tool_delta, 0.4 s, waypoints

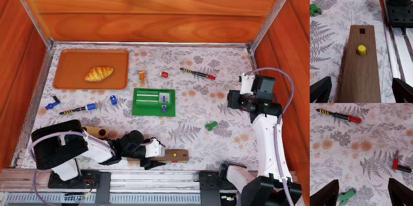R 351 754 443, 0 76 64, 100 1 -1, 60. L 57 904 241, 87 49 1, 1 0 -100, 68. Camera 957, 2 88 48, 100 -3 0

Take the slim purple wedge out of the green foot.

R499500500500500500499 L502498469500499500498
